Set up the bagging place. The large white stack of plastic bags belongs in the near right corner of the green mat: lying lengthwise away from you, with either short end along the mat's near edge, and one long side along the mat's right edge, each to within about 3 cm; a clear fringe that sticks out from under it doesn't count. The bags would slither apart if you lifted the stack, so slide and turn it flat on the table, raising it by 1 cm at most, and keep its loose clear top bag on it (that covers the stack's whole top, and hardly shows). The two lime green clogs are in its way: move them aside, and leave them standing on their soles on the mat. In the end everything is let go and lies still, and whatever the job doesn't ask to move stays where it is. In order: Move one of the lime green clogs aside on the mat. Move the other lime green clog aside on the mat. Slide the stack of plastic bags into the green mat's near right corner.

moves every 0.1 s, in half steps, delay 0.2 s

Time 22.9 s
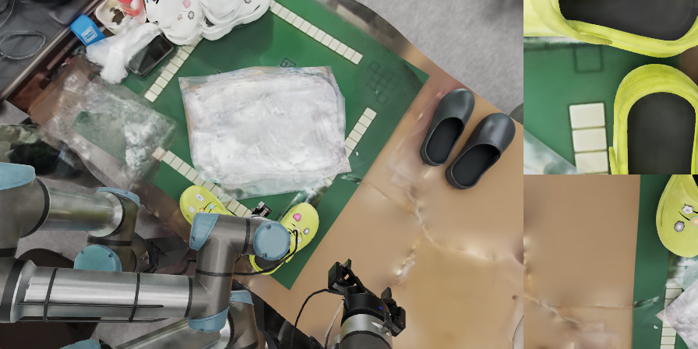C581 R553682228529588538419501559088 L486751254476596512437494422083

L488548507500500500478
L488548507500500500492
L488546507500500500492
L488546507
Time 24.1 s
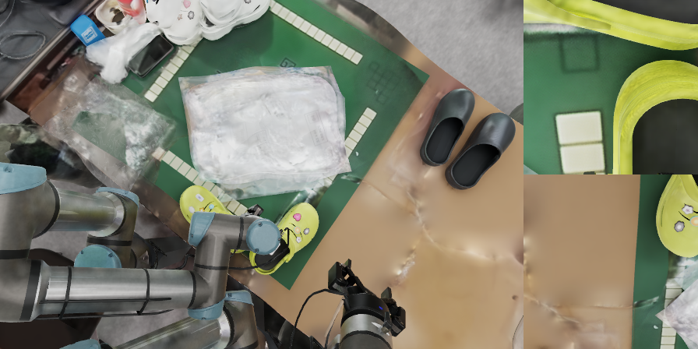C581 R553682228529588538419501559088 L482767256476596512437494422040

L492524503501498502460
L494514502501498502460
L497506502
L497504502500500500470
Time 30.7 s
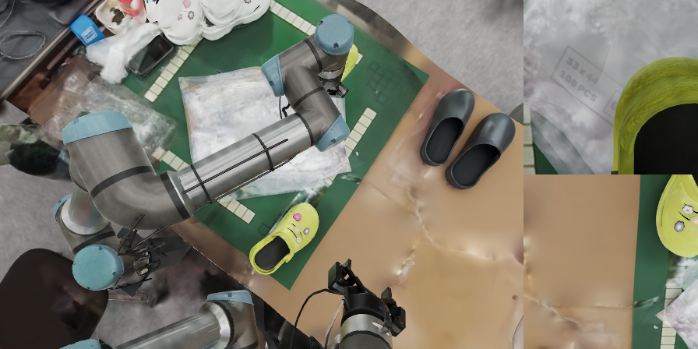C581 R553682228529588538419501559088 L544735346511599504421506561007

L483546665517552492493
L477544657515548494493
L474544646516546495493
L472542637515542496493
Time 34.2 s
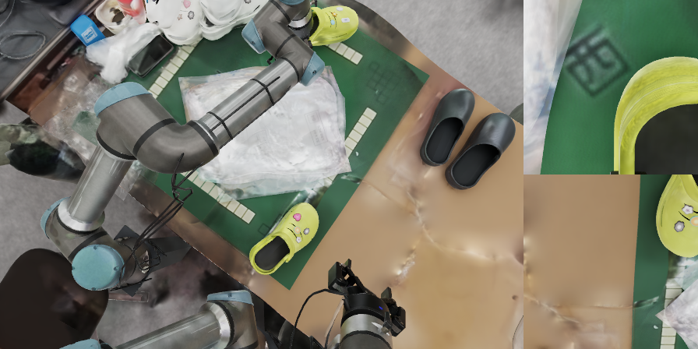C581 R553682228529588538419501559088 L536762401524596513471494596007

L502550499
L502550499
L502542499
L502530499500500500533
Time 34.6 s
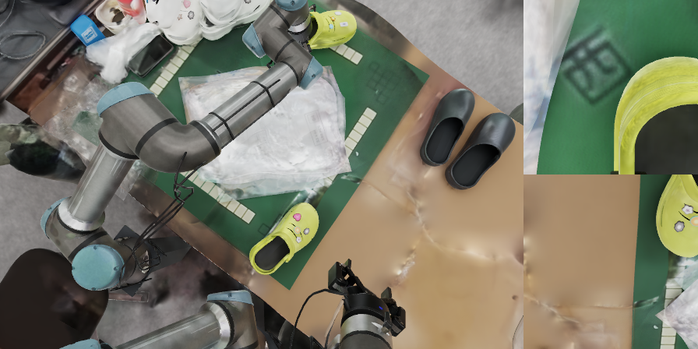C581 R553682228529588538419501559088 L536768401524596513471494596007

L502518499500500500533
L502510499500500500533
L502506499500500500533
L500504497500500500525
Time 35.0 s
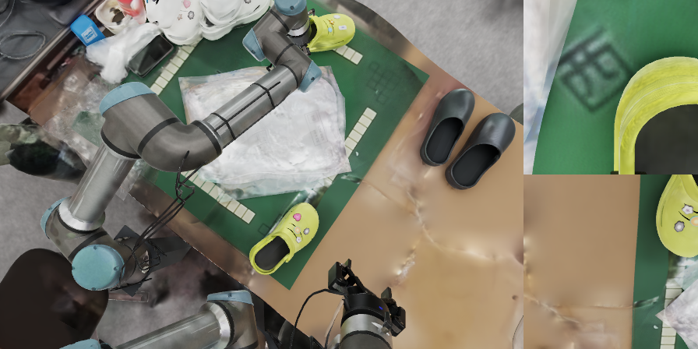C581 R553682228529588538419501559088 L536772401524596513471494596011

L500500497500500500510
hold
hold
L500496500
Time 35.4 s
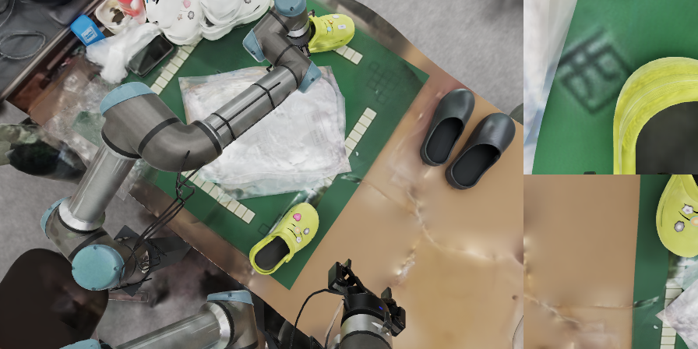C581 R553682228529588538419501559088 L536773401523596513471494595040

L501494502
L501494502
L501494502
L501494502
L489452496
L477410489
L472368486500500500540
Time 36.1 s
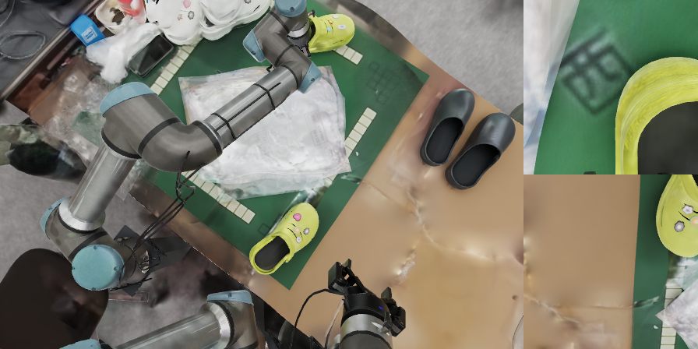C581 R553682228529588538419501559088 L536773401523596513471494596040

L468342484498500501540
L466328485498500501540
L469318485500500500540
L477358489500500500537
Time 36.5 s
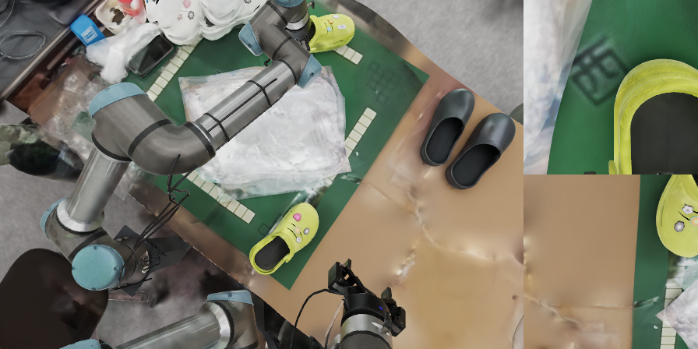C581 R553682228529588538419501559088 L534762399523596513471494595040

L484404492500500500523
L489446496500500500508
L494474499500500500508
L496490501
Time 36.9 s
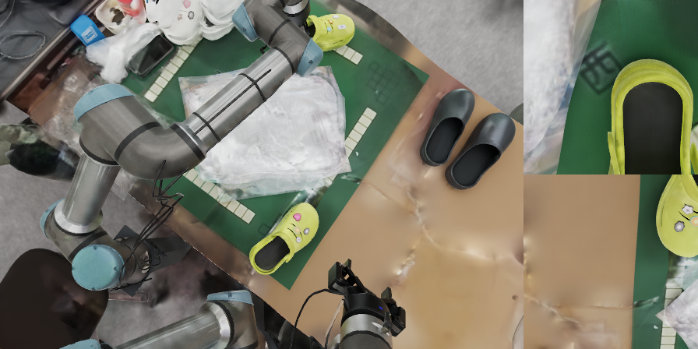C581 R553682228529588538419501559088 L531742398523596513471494595080

L498496501
L498500501
hold
hold
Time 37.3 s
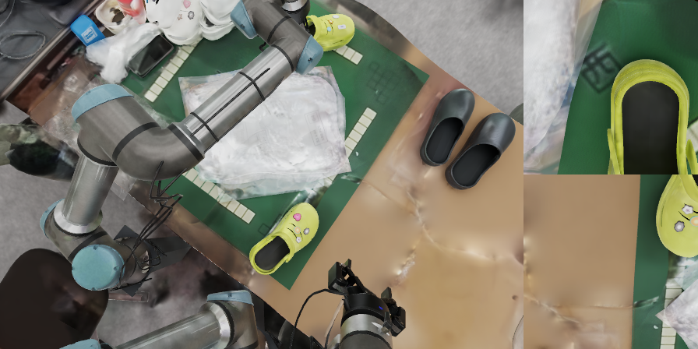C581 R553682228529588538419501559088 L530738398523596513471494595087

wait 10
R495512504500500503500
R479542515500504507500
R454588532502506516500
R421642548501512524500
R387692559499516533500
R351732561497520540500
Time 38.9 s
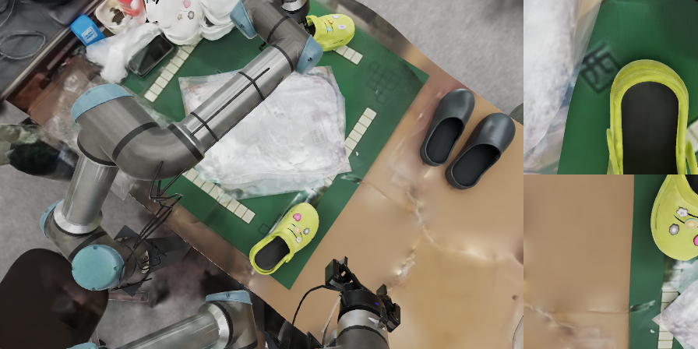C581 R551686229526589538420498560088 L530738398523596513471494595087

R375690546497516532500
R355706536492516533500
R338716520489518533500
R370672512491514524500
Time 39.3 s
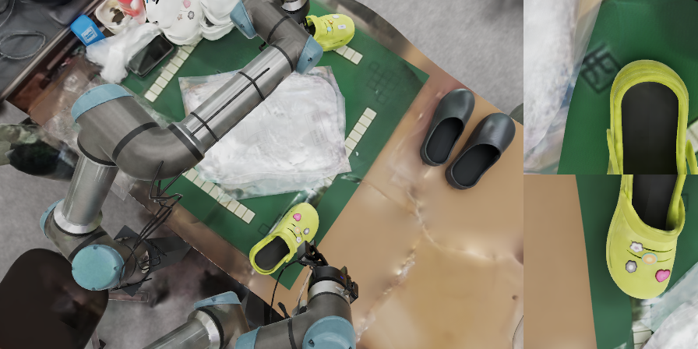C581 R536710236516592536425487565088 L530738398523596513471494595087

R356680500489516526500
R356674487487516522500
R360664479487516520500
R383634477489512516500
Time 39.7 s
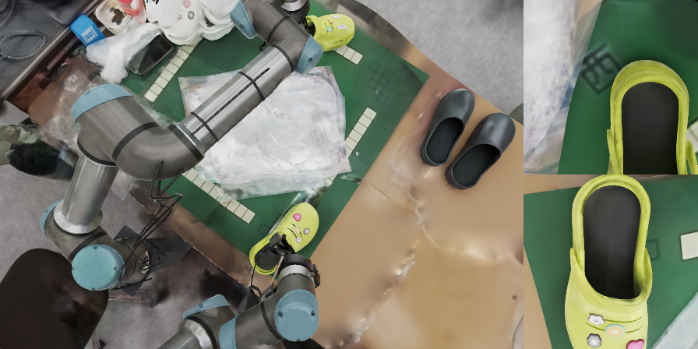C581 R519732238507595532431482570088 L530739398523596513471494595087

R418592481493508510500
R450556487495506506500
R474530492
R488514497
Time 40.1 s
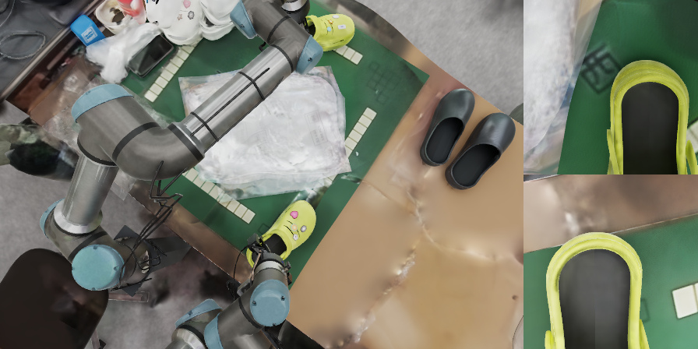C581 R505749236502596527437480575088 L530739398523596513471494595087

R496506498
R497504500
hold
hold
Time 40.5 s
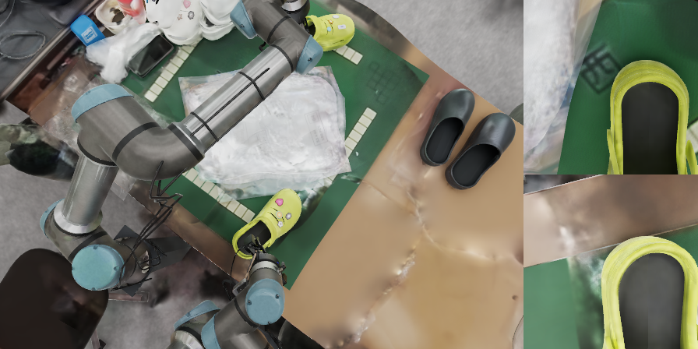C581 R503752235501597526438480576088 L530739398523596513471494595087

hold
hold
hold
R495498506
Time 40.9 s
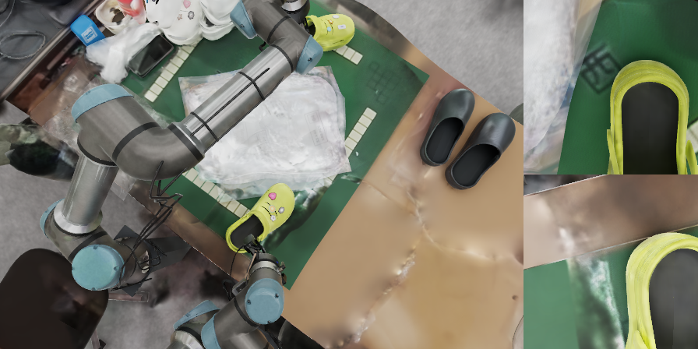C581 R502752235501597526438480576088 L530739398523596513471494595087

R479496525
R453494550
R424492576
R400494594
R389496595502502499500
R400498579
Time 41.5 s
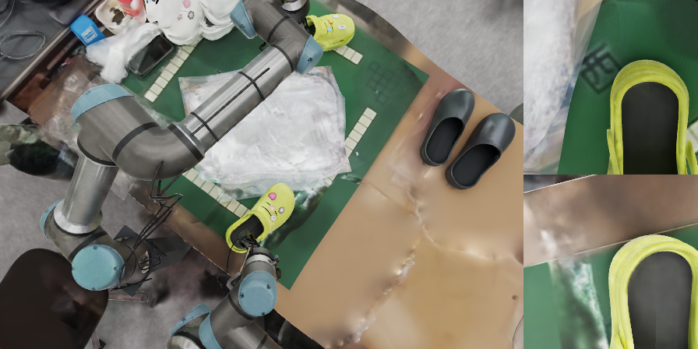C581 R498752240501597526438480576088 L530739398523596513471494595087

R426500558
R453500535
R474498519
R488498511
